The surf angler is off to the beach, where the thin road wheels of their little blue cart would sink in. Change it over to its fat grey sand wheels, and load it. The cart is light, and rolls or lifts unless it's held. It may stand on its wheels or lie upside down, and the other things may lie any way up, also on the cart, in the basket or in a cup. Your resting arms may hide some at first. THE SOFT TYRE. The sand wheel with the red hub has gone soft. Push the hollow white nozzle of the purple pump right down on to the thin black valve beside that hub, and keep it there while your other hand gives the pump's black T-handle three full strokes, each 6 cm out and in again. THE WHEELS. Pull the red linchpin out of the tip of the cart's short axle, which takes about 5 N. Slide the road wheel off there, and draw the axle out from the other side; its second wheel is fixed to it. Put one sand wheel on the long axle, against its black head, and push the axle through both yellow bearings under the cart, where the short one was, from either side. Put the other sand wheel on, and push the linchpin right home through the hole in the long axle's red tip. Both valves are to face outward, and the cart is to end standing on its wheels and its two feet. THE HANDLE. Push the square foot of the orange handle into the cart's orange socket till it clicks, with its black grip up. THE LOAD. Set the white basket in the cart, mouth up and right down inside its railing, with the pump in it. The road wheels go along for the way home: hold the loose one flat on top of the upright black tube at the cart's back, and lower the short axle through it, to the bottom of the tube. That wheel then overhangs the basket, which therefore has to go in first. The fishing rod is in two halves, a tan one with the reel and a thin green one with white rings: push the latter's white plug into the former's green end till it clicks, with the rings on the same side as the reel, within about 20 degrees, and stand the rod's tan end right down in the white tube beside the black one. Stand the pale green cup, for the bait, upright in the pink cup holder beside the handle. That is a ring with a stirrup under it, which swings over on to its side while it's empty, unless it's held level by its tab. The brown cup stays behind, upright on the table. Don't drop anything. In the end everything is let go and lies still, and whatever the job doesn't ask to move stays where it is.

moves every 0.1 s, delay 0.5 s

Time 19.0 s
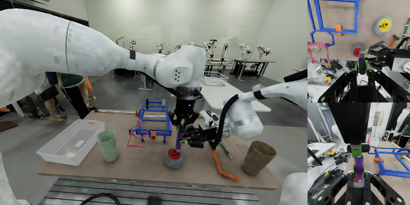C528 R534611354404526492492500600026e627515273 L535594352500600501599500511033e424519305

hold
hold
hold
hold
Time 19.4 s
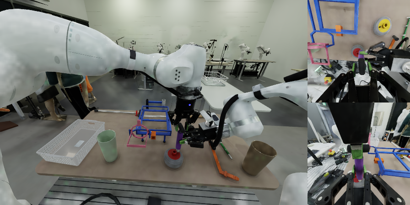C528 R534611354404526492492500600026e627515273 L535594353500600501599500511042e424519305

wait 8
L500492500
L500483500
L499475500
L499474499
L496478502502504499500
L492481505503508498500
L478492517505515496500
L468500527506521494500
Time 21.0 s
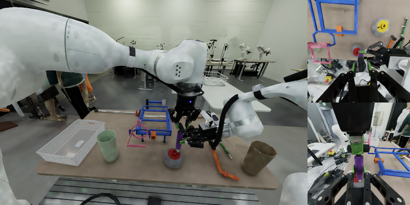C528 R534611354404526492492500600026e627515273 L535589353500600501599500511042e424519305

L459510537507522491500
L459513538508522489500
R500492499 L461515538509521487500
R500484500 L463515538509520486500
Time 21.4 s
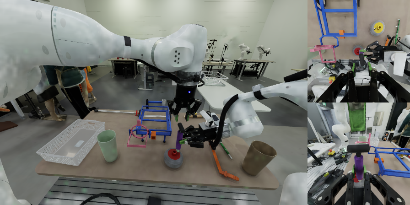C528 R534611354404526492492500600026e627515273 L533580355502600503600498500042e421517302

R500473501500501500490 L466514536509517486500
R501469501499502500490 L468514535509516487500
R504475497493506493490 L472513530510515487500
R508481496487511487490 L473512529509514487500
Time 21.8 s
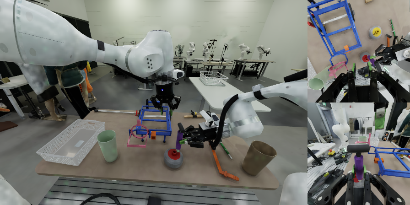C528 R534611354404526492492500600026e628515272 L517583370518598511593487467042e410512292

R512492494484515483490 L475511526509513488500
R515503492481516481490 L477510526509512488500
R517517492481516478490 L479511525509511488500
R517519494482517476490 L479512525509512488500
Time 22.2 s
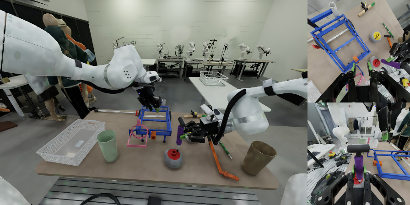C528 R534602354404529494495504600026e632517264 L503589386540590516577477441042e403510285

R518523494482518475490 L478512526509512489500
R519525493482519473490 L477512527509512488500
R520526494482520472490 L475514530511513487500
R520526495483521472490 L472516532512514486500
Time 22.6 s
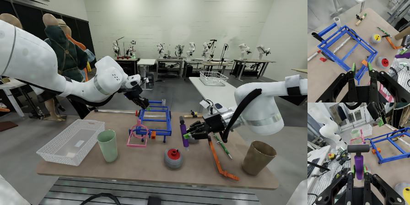C528 R539603352415553503520527594026e630520247 L492594398558580518560474424042e401510288

R519524496483521472490 L468520536513516485500
R519523496483521472490 L465522539514518485500
R519522497483521473490 L466524541514518486500
R519523497484521474490 L469524539512517487500
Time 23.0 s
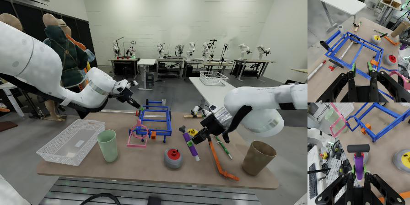C528 R547614349443582504557536574026e617518240 L483599409573566516540477411042e401511296

R517523497488516480490 L477521533509513490500
R513522498491511485490 L481519529507510493500
R510517499494508491490 L489511520505507497500
R507512500496504494490 L493508514503505498500
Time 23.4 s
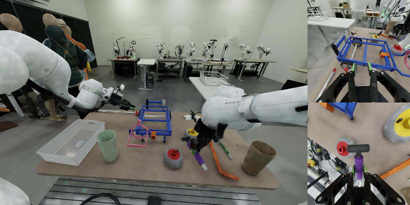C528 R555626346480598493588521543026e602514246 L468608424588546507513491401042e401518315

R503503502 L496504506
R501499501 L498502501
R500497501
R500497501
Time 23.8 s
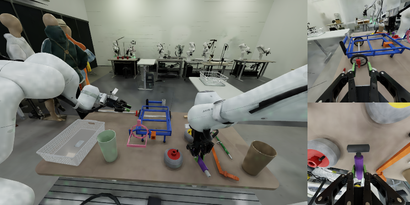C528 R562637343504597477598501520026e594511261 L459617437594533496494503400042e400531337

R501497501
R501497501
R501498501
hold
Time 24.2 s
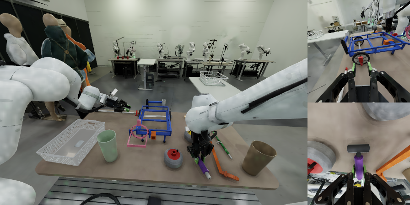C528 R563640343507596475598498519026e593510266 L458619439595532493491506401042e399535341

hold
hold
R500504500502500501490
R500509500
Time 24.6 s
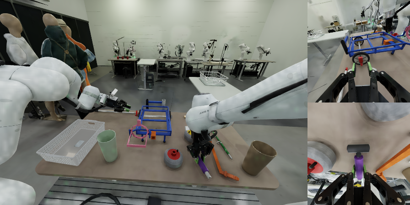C528 R563639344507597475598498518026e593510266 L458619439594532494491506401042e399535341

R500513499503500501490
R498512499503500501490
R498507500
R499502500
R499500501500500500522
R499500500500500500522
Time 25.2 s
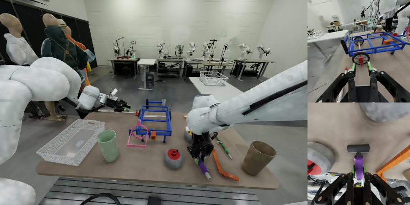C528 R563641344506597477598498518026e593510265 L458619439594532494491506401042e399535341

R499500500500500500522
R499500500500500500515
R500500500500500500506
hold
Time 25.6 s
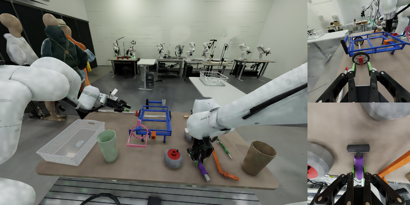C528 R563644344506598479598498518026e593510265 L458619439594532494491505401042e399535341

hold
hold
hold
hold
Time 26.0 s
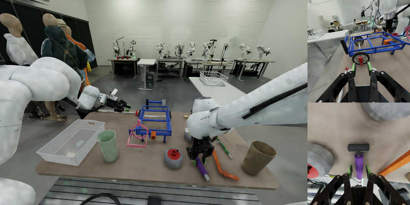C528 R563643344506598479598498518048e593510265 L458619439594532494491505401042e399535341

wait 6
R499493502
R499485504
R499477505
R499474504
R497474505501500499487
R496473508501500499487
R484471518502499497489
R473469527503499496500
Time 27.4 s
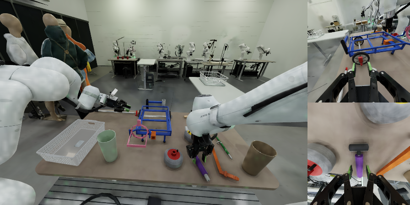C528 R563640345506598479598498518048e593510264 L458619439594532494491505401042e399535341

R459473536504500496500
R456477539504501497500
R454481540506501498500
R453482539507501498500
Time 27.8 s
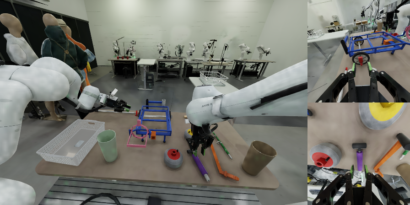C528 R561629349507598481598497518036e594511261 L458619439594532494491505401042e399535341

R452484538509502499500
R451486539509503501500
R451488540511504502500
R452489539512505502500
